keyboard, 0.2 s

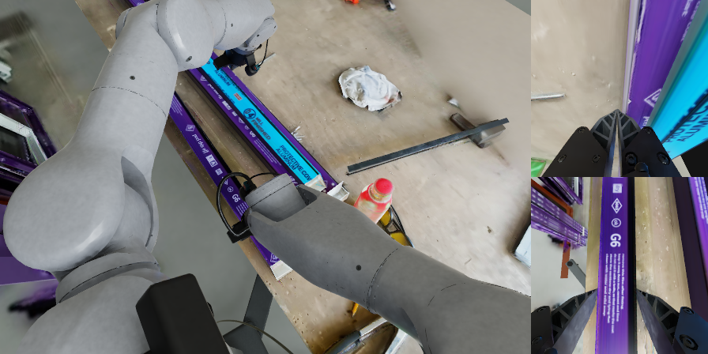R -26 711 270, -18 94 29, 84 0 55, 50. L -100 710 749, -26 90 35, -80 0 -60, 0. Camera 735, 0 88 48, 100 0 0

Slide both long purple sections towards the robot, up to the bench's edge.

R> a5 f1 s4 q2 x20 L> a16 r1 s12
